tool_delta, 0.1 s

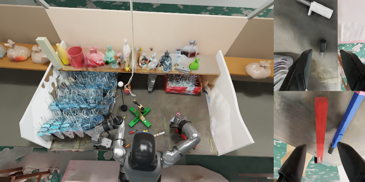R 341 1042 336, 18 96 -19, 73 0 69, 45. L -260 1059 254, -8 100 2, -21 0 -98, 43. Camera 1120, 0 83 56, 100 -1 0

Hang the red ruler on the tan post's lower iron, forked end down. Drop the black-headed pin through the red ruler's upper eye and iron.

R503498532500502500501 L487496527501495503501
